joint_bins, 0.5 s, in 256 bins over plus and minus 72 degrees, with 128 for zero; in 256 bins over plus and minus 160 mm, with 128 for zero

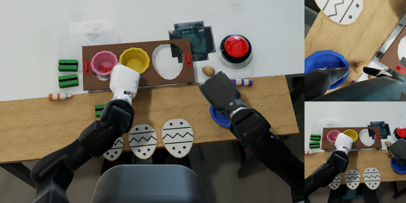R joints -36 -38 27 -24 -54 9 50, 470 -163 120, 19 15 -97, 74 62 24, 24, tips -30 105 170, -35 149 183, -33 98 111, -53 109 113, -68 107 107. L joints -48 16 -41 -2 89 19 -59, 511 83 95, 2 35 -94, 97 -23 -7, 16, tips -26 132 117, -19 178 119, -5 129 78, 15 132 75, 29 136 74. Camera 20 3 1215, 37 0 -93, 0 -100 0

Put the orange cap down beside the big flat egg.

160 114 112 122 131 121 105 97 128 128 128 128 128 128 128 128 128 128 128 128 128 128 128 130 89 126 164 156 132 138 0 128 128 128 128 128 128 128 128 128 128 128 128 128 128 128
